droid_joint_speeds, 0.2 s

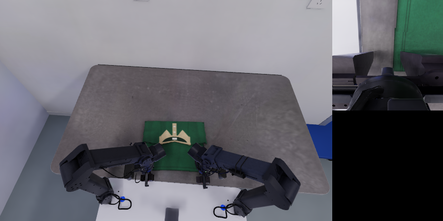R joints 50 84 43 -46 -1 138, 139 -122 17, -1 7 -100, 100 6 -1, 48. L joints -56 83 42 -46 1 -148, 128 118 18, -1 -5 -100, -100 -5 1, 47. Camera -138 25 972, 55 4 -83, 8 -100 1

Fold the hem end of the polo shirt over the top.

[0.01, -0.01, -0.01, 0.03, 0.00, 0.01, 0.97, -0.01, 0.00, 0.00, 0.02, -0.01, -0.01, 0.97]
